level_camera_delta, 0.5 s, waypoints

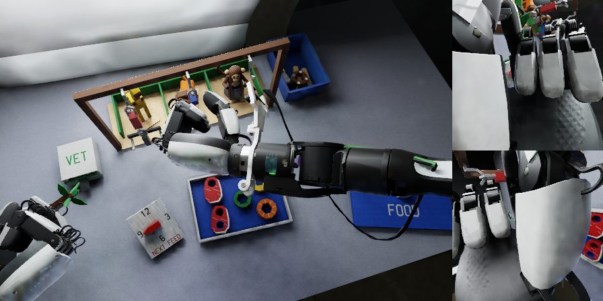R -53 473 279, -23 43 87, 97 0 26, 26, tips 23 100 80, 27 50 86, 23 74 8, 41 72 -2, 58 70 -13. L -310 486 103, -35 57 74, 92 5 40, 11, tips 34 -90 67, 36 -56 74, 15 -76 6, 30 -74 -6, 46 -72 -18. Camera 636, 0 93 37, 100 0 0

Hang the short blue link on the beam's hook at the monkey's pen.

R497505508500499500474t500496499i500503499 L500500500500500500489i500500500r500500500
